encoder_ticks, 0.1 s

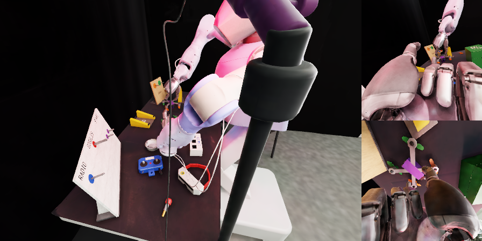R joints 127 -31 -75 99 -93 -12 -13, 463 -241 73, 16 -30 -94, -88 -47 0, 55, tips -57 -57 201, -55 -124 203, -28 -74 101, -8 -76 93, 11 -84 84. L joints 89 -44 -46 79 63 45 -23, 408 100 155, 12 -81 58, -23 -59 -78, 52, tips -53 65 197, -52 129 197, -28 79 96, -7 80 91, 13 87 82. Camera 236 816 597, 12 -82 -55, -99 -15 0
3496,1698,1200,3178,988,1916,1904,55,-57,-57,201,-55,-124,203,-28,-74,101,-8,-76,93,11,-84,84,3064,1548,1519,2950,2760,2560,1782,52,-53,65,197,-52,129,197,-28,79,96,-7,80,91,13,87,82

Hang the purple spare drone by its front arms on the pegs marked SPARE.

3493,1698,1200,3174,986,1913,1903,55,-57,-57,201,-55,-124,203,-28,-74,101,-8,-76,93,11,-84,84,3062,1552,1521,2944,2764,2562,1779,51,-53,65,197,-52,129,197,-28,79,96,-7,80,91,13,87,82
